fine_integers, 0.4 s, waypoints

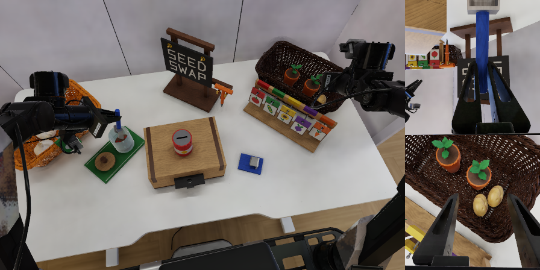R 447 -445 189, 72 -19 -67, -25 -97 1, 53. L 454 176 158, 34 -63 -70, 88 48 0, 11. Camera 45 7 757, 46 -9 -89, -18 -98 0
44695,-44472,18914,27498,-3501,12275,5331,45434,17630,15771,12319,20626,-5182,1135

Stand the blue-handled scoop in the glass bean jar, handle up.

44699,-44484,18932,27499,-3490,12285,5218,45177,18048,13644,12417,20586,-5200,0
